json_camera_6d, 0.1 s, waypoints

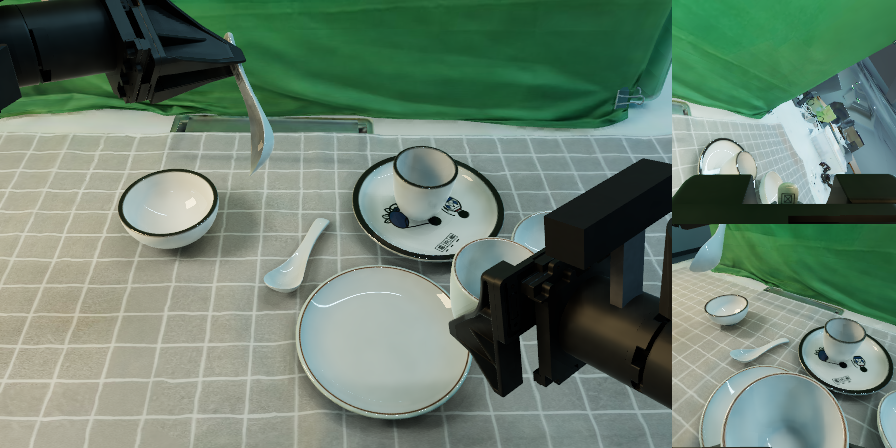R 129 73 469, -53 -29 80, 82 -40 40, 68. L -94 -138 489, 80 -31 52, 43 -31 -85, 15. Camera 519, 3 -69 -73
{"right": {"position": [0.129, 0.073, 0.469], "rotation": [-0.204, -0.871, -0.447, 0.822, -0.401, 0.405], "gripper": 0.068}, "left": {"position": [-0.094, -0.138, 0.489], "rotation": [-0.423, -0.899, 0.110, 0.430, -0.306, -0.849], "gripper": 0.015}}

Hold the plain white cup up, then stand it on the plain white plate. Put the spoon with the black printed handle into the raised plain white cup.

{"right": {"position": [0.122, 0.058, 0.459], "rotation": [-0.183, -0.862, -0.473, 0.827, -0.395, 0.401], "gripper": 0.052}, "left": {"position": [-0.091, -0.150, 0.449], "rotation": [-0.404, -0.914, 0.030, 0.378, -0.197, -0.905], "gripper": 0.000}}
